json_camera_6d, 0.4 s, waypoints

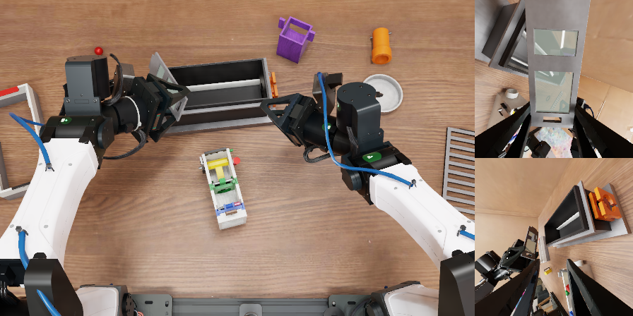R 62 -88 792, -77 -34 54, 42 35 84, 40. L -107 -100 783, 68 -25 69, 37 -70 -62, 54. Camera 895, 1 -31 -95
{"right": {"position": [0.062, -0.088, 0.792], "rotation": [0.474, -0.872, 0.126, 0.424, 0.351, 0.835], "gripper": 0.040}, "left": {"position": [-0.107, -0.100, 0.783], "rotation": [-0.638, -0.673, 0.375, 0.371, -0.695, -0.616], "gripper": 0.054}}

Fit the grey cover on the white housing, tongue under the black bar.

{"right": {"position": [0.029, -0.091, 0.780], "rotation": [0.389, -0.863, 0.323, 0.259, 0.439, 0.860], "gripper": 0.039}, "left": {"position": [-0.055, -0.068, 0.754], "rotation": [-0.533, -0.684, 0.498, 0.179, -0.666, -0.724], "gripper": 0.013}}
